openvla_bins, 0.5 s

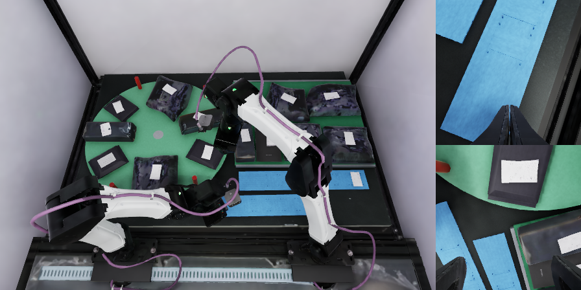R 27 -10 919, -10 48 87, 24 -84 49, 67. L 20 208 933, 55 25 80, 36 79 -50, 0. Camera 965, -2 -51 -86

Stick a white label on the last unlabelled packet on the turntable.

128 128 128 128 128 128 192 137 115 117 135 138 121 0
